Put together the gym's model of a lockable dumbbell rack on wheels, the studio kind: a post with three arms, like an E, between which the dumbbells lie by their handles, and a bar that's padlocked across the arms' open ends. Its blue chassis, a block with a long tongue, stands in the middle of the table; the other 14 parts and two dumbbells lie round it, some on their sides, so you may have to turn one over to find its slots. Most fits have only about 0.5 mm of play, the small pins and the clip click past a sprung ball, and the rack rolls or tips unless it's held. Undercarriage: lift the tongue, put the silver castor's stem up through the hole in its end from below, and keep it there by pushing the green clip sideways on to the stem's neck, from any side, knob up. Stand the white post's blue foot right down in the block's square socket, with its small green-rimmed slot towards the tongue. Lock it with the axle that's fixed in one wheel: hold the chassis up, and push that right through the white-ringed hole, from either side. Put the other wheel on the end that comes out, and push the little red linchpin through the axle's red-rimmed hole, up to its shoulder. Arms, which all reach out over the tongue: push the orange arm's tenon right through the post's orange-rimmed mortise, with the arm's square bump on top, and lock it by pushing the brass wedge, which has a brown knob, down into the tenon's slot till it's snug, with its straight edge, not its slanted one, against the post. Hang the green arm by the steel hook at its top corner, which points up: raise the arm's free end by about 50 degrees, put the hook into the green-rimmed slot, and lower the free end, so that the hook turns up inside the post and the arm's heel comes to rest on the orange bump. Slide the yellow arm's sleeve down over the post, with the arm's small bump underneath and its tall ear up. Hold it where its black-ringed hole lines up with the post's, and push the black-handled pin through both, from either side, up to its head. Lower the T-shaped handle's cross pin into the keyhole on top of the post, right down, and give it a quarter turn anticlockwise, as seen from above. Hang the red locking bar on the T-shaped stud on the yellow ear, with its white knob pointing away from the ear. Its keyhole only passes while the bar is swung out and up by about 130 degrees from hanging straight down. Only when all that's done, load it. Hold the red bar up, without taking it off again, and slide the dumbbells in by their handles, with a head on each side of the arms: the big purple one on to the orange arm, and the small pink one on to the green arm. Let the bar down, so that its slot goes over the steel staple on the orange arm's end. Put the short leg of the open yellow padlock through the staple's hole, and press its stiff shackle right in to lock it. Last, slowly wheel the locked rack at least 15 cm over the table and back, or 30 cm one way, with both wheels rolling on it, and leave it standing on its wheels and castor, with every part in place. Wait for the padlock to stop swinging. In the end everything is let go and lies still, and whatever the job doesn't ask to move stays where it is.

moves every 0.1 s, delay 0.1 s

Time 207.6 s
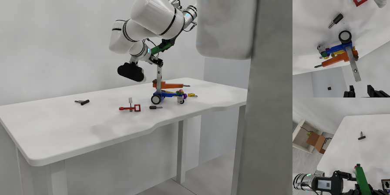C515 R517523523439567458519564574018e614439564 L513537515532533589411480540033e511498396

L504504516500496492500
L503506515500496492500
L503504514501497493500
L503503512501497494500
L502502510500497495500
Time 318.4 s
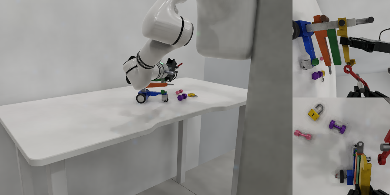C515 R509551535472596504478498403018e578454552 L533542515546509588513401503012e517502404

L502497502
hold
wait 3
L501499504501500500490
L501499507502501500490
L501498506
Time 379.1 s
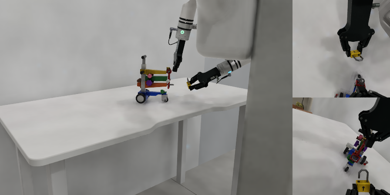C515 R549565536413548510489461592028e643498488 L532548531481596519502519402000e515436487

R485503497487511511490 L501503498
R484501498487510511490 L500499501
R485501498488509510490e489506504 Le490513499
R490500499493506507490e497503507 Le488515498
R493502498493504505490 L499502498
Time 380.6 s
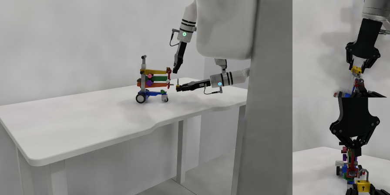C515 R536567533405525521522500598028e632503491 L532549531479596519502519402000e513444487

hold
hold
R496500500
R491501499501502501490
R493500499
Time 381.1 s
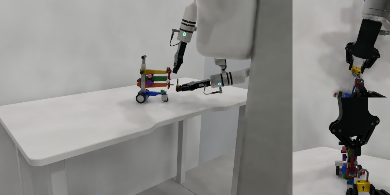C515 R536567534406525522523500597028e632503491 L532549531479596519502519402000e512444487

R493500498e501500503
R494500499e504500505
R496501497
R496501498
R494500498
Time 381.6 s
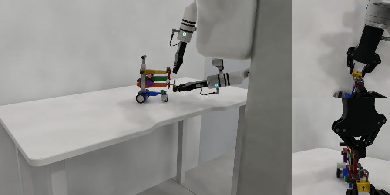C515 R533567533406524523524500597028e631503491 L532549531479596519502519402000e512444487

R493499497
R493499497e503500505
R495499498e504500506
R498500499
hold
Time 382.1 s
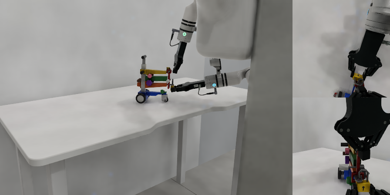C515 R530567532406524523524500597028e631503492 L532549531479596519502519402000e512444487

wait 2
R500502499
R500504500
R500504500
R499503500
R499503500
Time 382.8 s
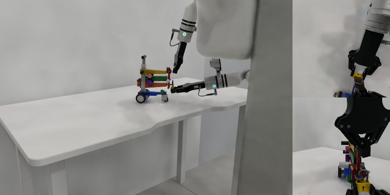C515 R530568532406524523524499597028e630504493 L532549531479596519502519402000e512444487

R499503500e500501509
Re502500508
R500502499
hold
hold
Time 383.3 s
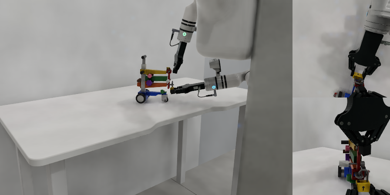C515 R530569532406524523524500597028e630504495 L532549531479596519502519402000e512445487

hold
L499508500500502500500
L497514500499503501500
L497511500
L498509500500501500500
L498509501e496513498
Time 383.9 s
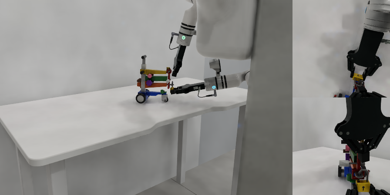C515 R530569532406524523524500597028e630504496 L532553531478596518499519402000e513447487

L498509500500501501500e497515498
L499507499
L499506499
L498506501
L498506502
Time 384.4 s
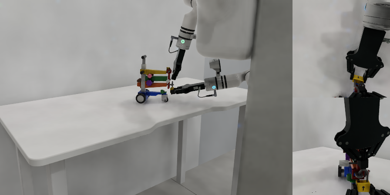C515 R530569532406524523524500597028e630504496 L531557531478596519497519402000e512452486

L498506501
L499504501
L499502500e498505499
Le498504499
hold
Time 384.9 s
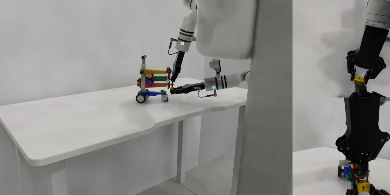C515 R530569532406524523524500597028e630504496 L530558531478596519497519402000e512454486

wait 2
L501501500
L501502500
R500499500 L501502501
R500498500 L500502501
R500496500 L499502500
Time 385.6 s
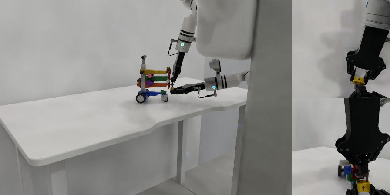C515 R530569532406524523524500597028e630504495 L531559531478596519498519402000e513455486

R500495500 L499502500
R499495500 L499503500
R499495500 L499503500
R499494500e506498503 L498503499
R499494500e506498504 L499503499
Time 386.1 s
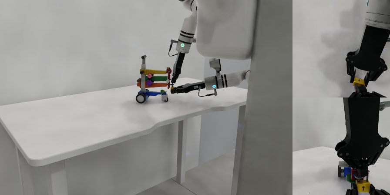C515 R531568532406525523524500597028e631504495 L531560531478596519497519402000e513455486

R499496500 L499502500e498506498
R498496500 Le498506498
R498497500
R498497500
R498496500
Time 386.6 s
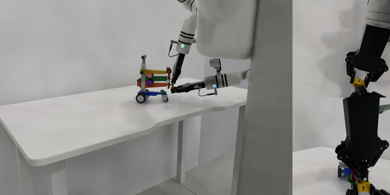C515 R531568532406525523524500597028e632503496 L531561531478596519497519402000e512456485

R499497500
R499497500
R499497500
R499497500
R499497500
R499497500
R499497500
R499497500
R499498500 L499498500
R499499500 L500496500
R500500500 L501490499
R500502500 L502487498
R502506501 L503488499
R504511501499501496490 L502489500
R505512501499501496490 L501490501
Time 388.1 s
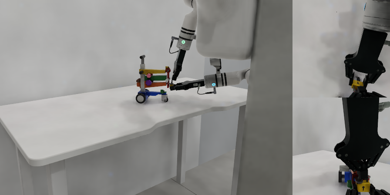C515 R529565532405521523523500597028e632503496 L532556530478596518497518402000e512454485

R505511499499500496490 L502490501
R504509499499500497490 L501490500
R502505500 L502491500
R501504500 L501492501
R501503500 L501494501
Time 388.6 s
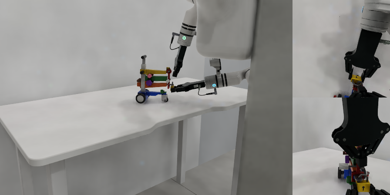C515 R530567532406524523524500597028e633503496 L532553530478596518497518402000e511452486

L501497501
L501498501
L501498501
L501498501
L501498501
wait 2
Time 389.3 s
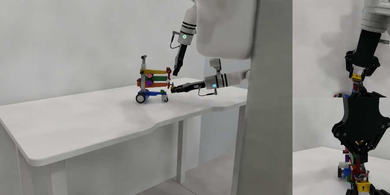C515 R531568532406525523524500597028e633503496 L532551530478596519497519402000e511451486

hold
hold
R500500500500500500514
R500500500500500500514
R500500500500500500512
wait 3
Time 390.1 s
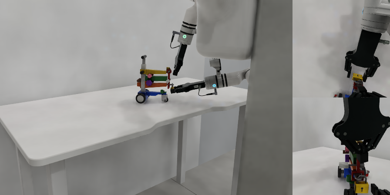C515 R531568532406525523524500597041e633503496 L533551530478596519497519402000e511451486

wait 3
R506498498
R511497497
R509498498
R508498498
R508497497
R509497497
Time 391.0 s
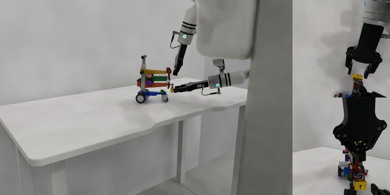C515 R534567531406525523524500597041e636502495 L533551530478596519497519402000e511451486

R508497498
R508498498
R507498498
R507497497
R505497498
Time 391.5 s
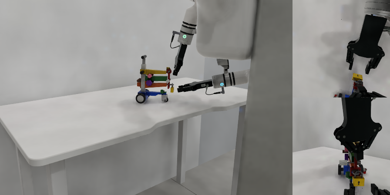C515 R538566530406525523524500597041e638501494 L533551530478596519497519402000e511451486

R502499499
hold
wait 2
L506491496498498500500
L511481492497496499500
L515474491496495499500
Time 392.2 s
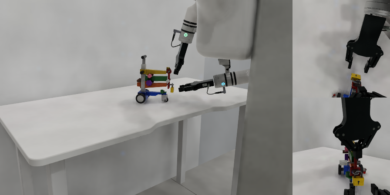C515 R539566530406525523524500597041e639500493 L535548528478596516501516401000e513449486

L515471490495494500500
L517470490496494500500
L511481493498497500500
L508481492497497500500
L509474487496494500500
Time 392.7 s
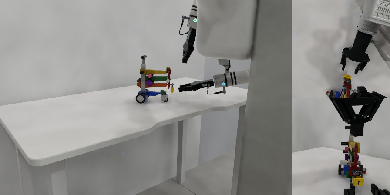C515 R539566530406525523524500597041e639500493 L542536524478597508509510401000e517442488

L510474489497495500500
R500499500 L491483488
L475489485
R500499501 L471493486500500500500
R500492505500500499491 L471496488501501499500
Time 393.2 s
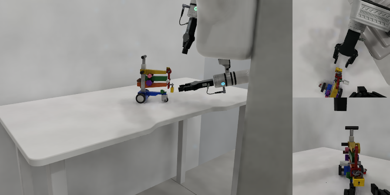C515 R539565530406525523524500597041e640500493 L538527516478597503513506401000e511437486

R500484509500500498491 L468497487502501499500
R500481511500500498494 L464497487502501499500
R501490507 L477498492
R500485509500500497500 L477498492501500500500
R499476513499500496500 L472498488502502500500
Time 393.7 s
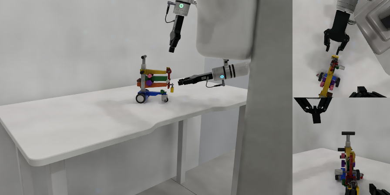C515 R538559534407527523524500597033e646497494 L525525510479598506510508401000e496435480

R499468517500500497500 L464498485
R501482510 L477499491
R499481510500499497500 L477499491501500499500
R498476513499500496500 L472498488502502499500
R497469516501499497500 L464497485502501500500
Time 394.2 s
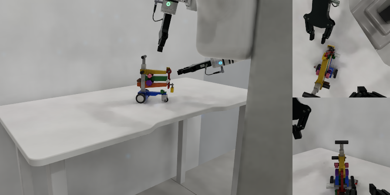C515 R538546542409534523524501597033e655491502 L511524503480598510506511401000e483433469

R498482509 L477498491
R491488504500499498500 L477498491502500499500e481503476
R484489501499500497500 L473498488502502499500e477504467
R480485500499500497500 L464498483501501500500
R487490500 L477499490
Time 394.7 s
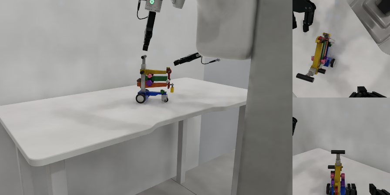C515 R534539544410538522524500597033e657487513 L499523498481597513503513401000e473433456

R482496495500499498500 L477499490501499499500
R473501491499500497500 L473498488502501499500
R465497487499499498500 L464497483502500500500
R477497491 L477498490
R476498492499500498500 L479500489502500500500
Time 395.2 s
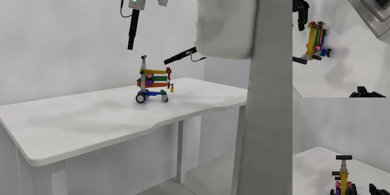C515 R522538541412542521523500597033e648491522 L485521492482597515501516401000e466431439

R470500490499500496500e467508524 L476501488503503499500
R464496486499499498500e461508526 L469501484502502499500
R468497488500499498500 L482511486505505499500e497510456
R473500490500499497500 L495520488508509499500e499517455
R484499494 L501517489505506498500
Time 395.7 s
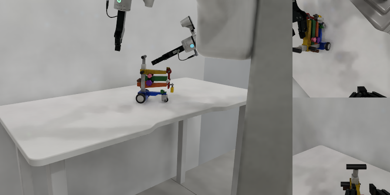C515 R509538537414547521524500597033e634494530 L476523487485596525491523403000e464432422

R494499497 L501513493504504499500
L504514496506507500500
L505516493505507499500
Re498496507 L503513494504505499500
Re497495508 L502509496503503500500
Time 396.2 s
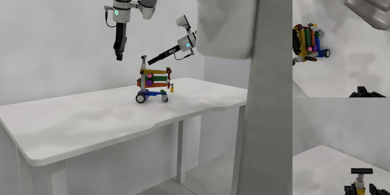C515 R506538535415548520523501597033e630495532 L478530485489593535480533408000e465437409

L503508496502503500500
L503508497502504500500
L504509497502503500500
L504508497503503499500
L504506497502503499500
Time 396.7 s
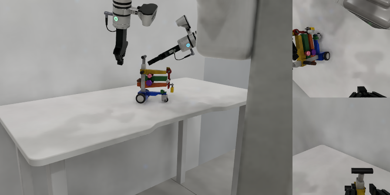C515 R506538535415548520523500597033e629494534 L479534484492591541473538411000e466439404

Re498496507 L500504497
Re498496506 L499502499
hold
hold
hold
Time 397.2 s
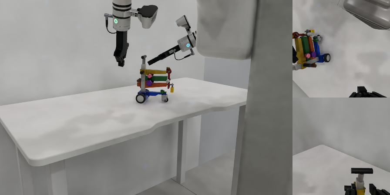C515 R506538535415548520523500597033e628493536 L479535483492591541473538412000e467440402

R494503503499499500500
R490506505
R489505506500498500500
R490504502
R491502502
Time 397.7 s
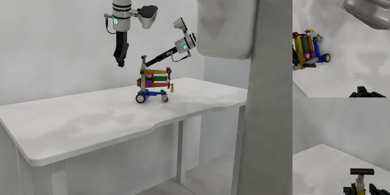C515 R503540537415549518521500598033e626493537 L479535483492591541473538412000e467440402

R492502501
R492502500
R494502500
R494501500e492497506
R494501500e492496507
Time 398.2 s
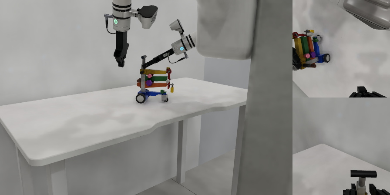C515 R499542538414549518521502598033e622493538 L479535483492591541473538412000e467440402

R497501500
hold
R500500500500500500467
R500500500500500500467
R500500500500500500480
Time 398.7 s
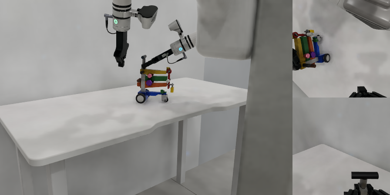C515 R498542538414548518521501598019e621492539 L479535483492591541473538412000e467440402

R500500500500500500483
R500499500500500500483
R500499500500500500483
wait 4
R499500500500500499490
R498501500500500497490
R497502500500500496490
R496502500499500495490
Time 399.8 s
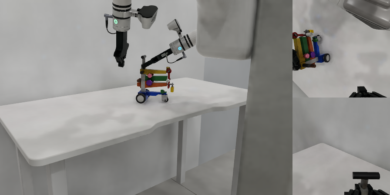C515 R498543538416551518521501598018e619491541 L479535483492591541473538412000e467440402

R493502501500500497490e482487515
R491502502e483490511
R487502503
R485502504
R483502505
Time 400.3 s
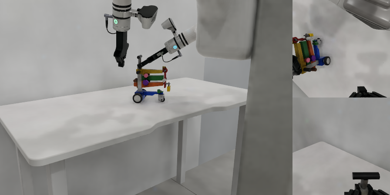C515 R492543539417553518521500598018e610486546 L479535483492591541473538412000e467440402

R483502505
R483502504e480491505
R484502504e479490505
R484502503
R483502503
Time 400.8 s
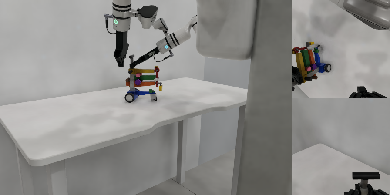C515 R484543541417553518521500598018e601483547 L479535483492591541473538412000e467440402

R483502504
R483502504
R484502504e480489501
R484502503e479488501
R483502502
